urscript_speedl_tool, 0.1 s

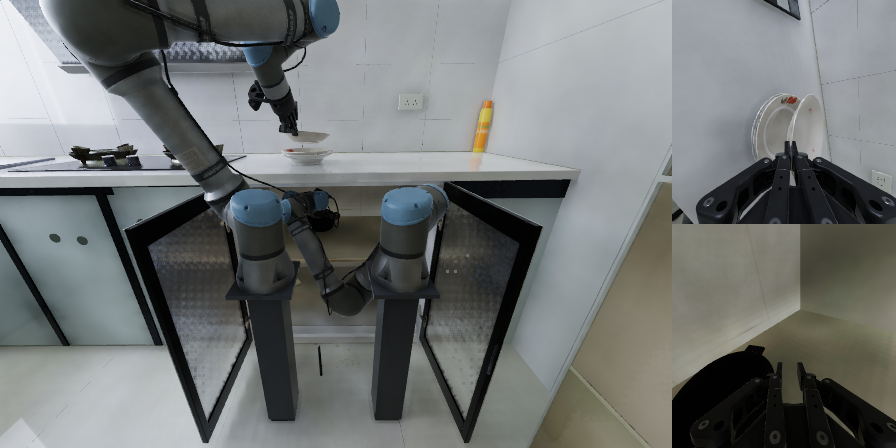R -5 425 1148, 63 46 63, 67 9 -74, 26. L -148 23 928, 12 66 74, 23 -74 63, 4. Camera 146, 0 38 93, 100 1 0

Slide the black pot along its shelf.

speedl(in_tool([-0.013, -0.075, -0.012, 0.10, -0.09, 0.18]), a=5) # right
rq_move(179) # right
speedl(in_tool([0.000, 0.000, 0.000, 0.00, 0.00, 0.00]), a=5) # left
rq_move(255) # left
